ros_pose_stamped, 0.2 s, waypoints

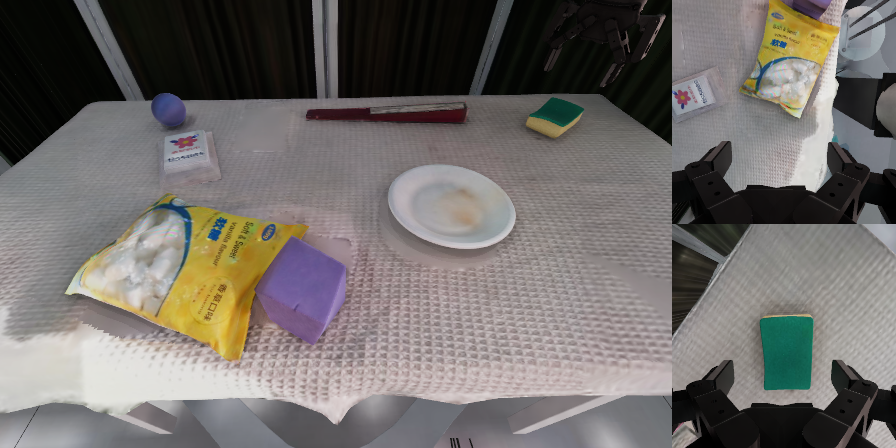R 650 -451 93, 0 0 -100, -76 -65 0, 85. L 324 247 302, -2 -2 -100, -100 -2 2, 85. Camera 89 -31 319, 68 1 -74, 0 -100 -2
right_pose: {position: {x: 0.6502, y: -0.4508, z: 0.0927}, orientation: {x: 0.908, y: -0.420, z: -0.001, w: 0.002}}
right_gripper: {position: 0.0849}
left_pose: {position: {x: 0.3237, y: 0.2473, z: 0.3018}, orientation: {x: 0.715, y: -0.699, z: -0.003, w: 0.013}}
left_gripper: {position: 0.0850}

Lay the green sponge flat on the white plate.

right_pose: {position: {x: 0.6476, y: -0.4497, z: 0.0834}, orientation: {x: 0.908, y: -0.419, z: -0.002, w: 0.000}}
